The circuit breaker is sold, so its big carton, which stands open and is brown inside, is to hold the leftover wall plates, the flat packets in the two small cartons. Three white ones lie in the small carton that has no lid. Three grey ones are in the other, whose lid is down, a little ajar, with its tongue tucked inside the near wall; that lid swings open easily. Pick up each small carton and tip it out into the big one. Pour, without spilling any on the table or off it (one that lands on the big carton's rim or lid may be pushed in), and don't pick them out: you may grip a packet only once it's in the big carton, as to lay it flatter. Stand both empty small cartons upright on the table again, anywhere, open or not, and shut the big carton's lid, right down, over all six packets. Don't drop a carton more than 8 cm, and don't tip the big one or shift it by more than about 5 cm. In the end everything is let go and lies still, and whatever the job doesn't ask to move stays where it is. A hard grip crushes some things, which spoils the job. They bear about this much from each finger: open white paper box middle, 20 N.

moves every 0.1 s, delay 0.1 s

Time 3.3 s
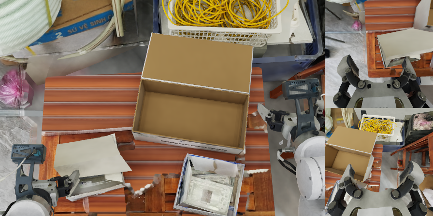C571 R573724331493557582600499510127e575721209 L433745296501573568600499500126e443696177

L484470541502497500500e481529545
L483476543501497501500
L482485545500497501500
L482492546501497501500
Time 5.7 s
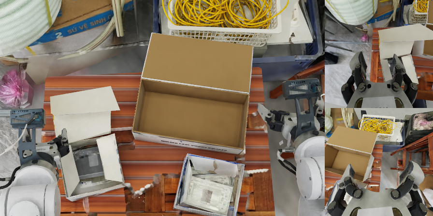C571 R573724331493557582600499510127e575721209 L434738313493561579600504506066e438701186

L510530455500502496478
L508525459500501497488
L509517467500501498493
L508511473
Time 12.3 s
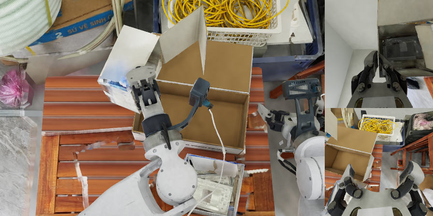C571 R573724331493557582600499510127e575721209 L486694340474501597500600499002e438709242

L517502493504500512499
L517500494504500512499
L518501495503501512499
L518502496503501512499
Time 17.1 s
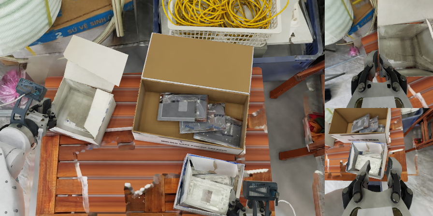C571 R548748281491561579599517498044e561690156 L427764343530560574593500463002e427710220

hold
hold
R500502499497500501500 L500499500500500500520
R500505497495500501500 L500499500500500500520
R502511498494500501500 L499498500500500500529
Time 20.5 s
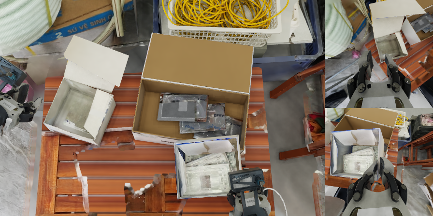C571 R546736295490549586598490517004e567699164 L425732337544564563583499444034e408702221

R504456557507499486500
R513454554506502484500
R518451550504504481500
R519451548501504479500
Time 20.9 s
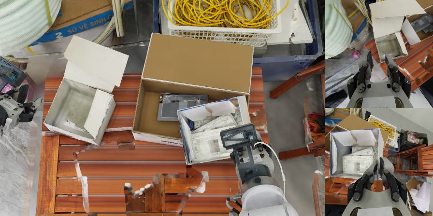C571 R550722315501548588593467517004e564715187 L425732337544564563583499444034e408702221

R517452544499504479500
R517454541499504478500
R514458537498503477500
R512461535498503477500e475493557
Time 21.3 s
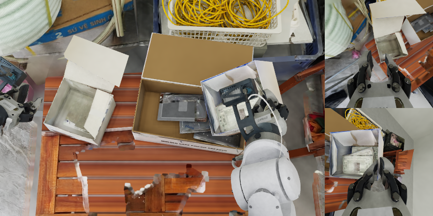C571 R559706330522550584578440515004e560722216 L425732337544564563583499444034e408702221

R508466530501502479500e475491539
R503474524502502481504
R500483516503501485500
R497487512503500488500e494498506
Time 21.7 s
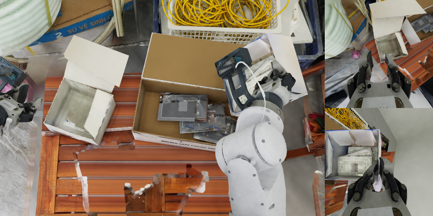C571 R562693341540541582556418513002e555719232 L425732337544564563583499444034e408702221

R498494506502500494500e490499499
R496499502501499499504
hold
hold
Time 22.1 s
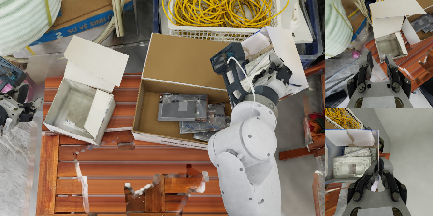C571 R562692343542537583551415512002e554719234 L425732337544564563583499444034e408702221

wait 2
R495497498502501495500
R490494496503503489500
R481498495503503482500e495500495
R475499496505503479500e496500496
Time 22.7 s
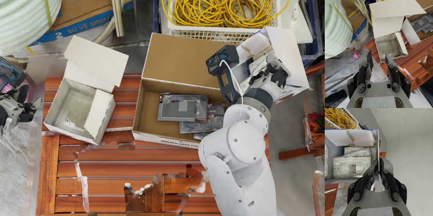C571 R560689342549529582542409507002e555719233 L425732337544564563583499444034e408702221

R469513495504502479500
R469521495504501477500
R471521495503500478500
R473516496502500481500
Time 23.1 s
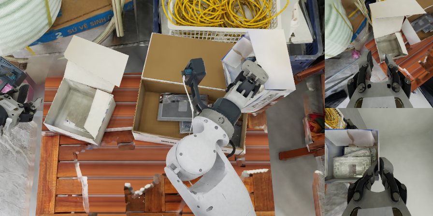C571 R549693340558507581512401500002e556719233 L425732337544564563583499444034e408702221

R477506497503500484500e511497516
R480501497503499485500e513496519
R481497500502499485500
R481498501500499486500
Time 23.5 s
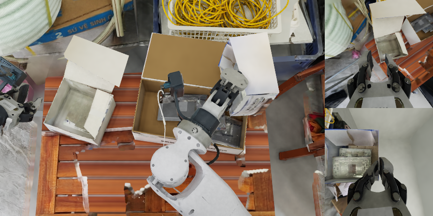C571 R540696338558492581489401498002e560718237 L425732337544564563583499444034e408702221

R482499503498499487500
R482499505497499486500
R482500506496500486500
R482500506497500487500
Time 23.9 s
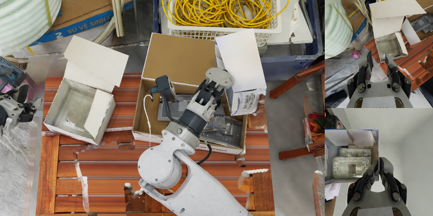C571 R532697340554485583471404502002e559717241 L425732337544564563583499444034e408702221

R484501505497499488500
R486501504498499488500
R489501503498500491500
R491500503499500493500
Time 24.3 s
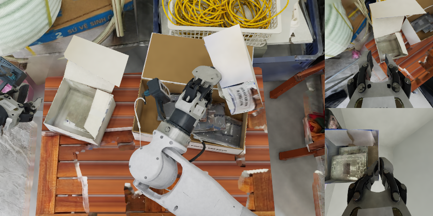C571 R526699342550481585455411507002e558716244 L425732337544564563583499444034e408702221

R495499501500500497500
hold
hold
hold
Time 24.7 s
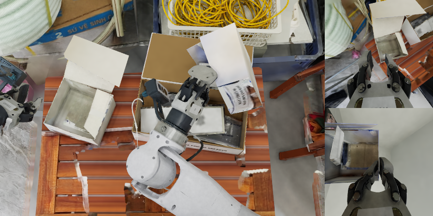C571 R524699343549481585453412507002e558715245 L425732337544564563583499444034e408702221

hold
hold
hold
hold
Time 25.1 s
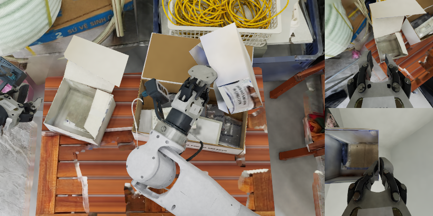C571 R524698343549480585453412507002e558715245 L425732337544564563583499444034e408702221

hold
hold
hold
hold
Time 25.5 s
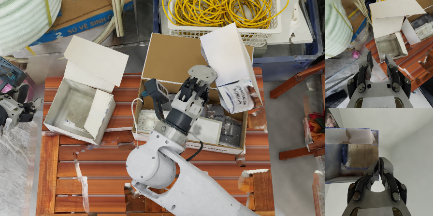C571 R524698343549480585453412507002e558715245 L425732337544564563583499444034e408702221

hold
hold
R509498498502501507500
R518495495505502514500
R529495491507503521500
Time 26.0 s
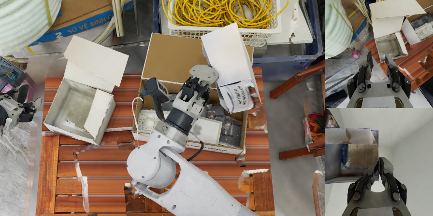C571 R526697342550481584458409505002e558716244 L425732337544564563583499444034e408702221

R536496489508503525500
R539496495503503528500
R541497503497501529500
R541494509495501530500
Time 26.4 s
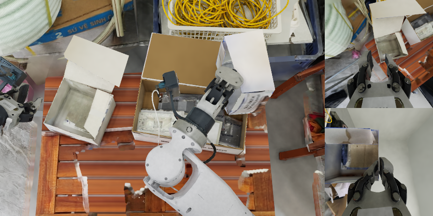C571 R540695339557495582493400499002e560718239 L425732337544564563583499444034e408702221

R542494511495501529500
R537496508495501529500
R534499505495501529500e472501485
R523508495494500530500e462500475
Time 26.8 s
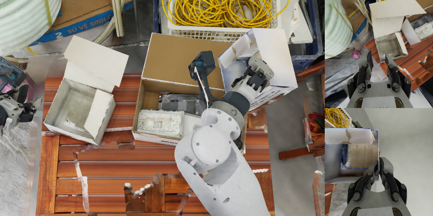C571 R556693343552526582537407506002e557719234 L425732337544564563583499444034e408702221

R517520485493501531500
R506528475497499530500
R503518482500500517500e496503474 Le500500500
R500522478501500517500
